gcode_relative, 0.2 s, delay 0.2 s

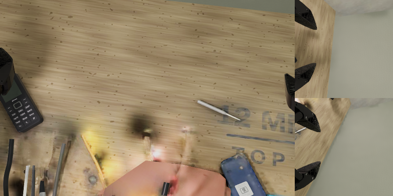R 481 -314 218, 82 39 -42, 45 -89 6, 83. L 564 213 107, 93 1 -37, 1 -100 0, 90. Camera 151 -3 853, 39 -9 -92, -4 -100 9

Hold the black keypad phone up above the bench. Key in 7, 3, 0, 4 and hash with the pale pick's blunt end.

T1 G91 G1 X0.6 Y14.6 Z-21.9 A-3.2 B4.1 C5.8 S67.1
T2 G91 G1 X-17.7 Y-16.7 Z-5.9 A0.2 B2.9 C4.3 S83.0
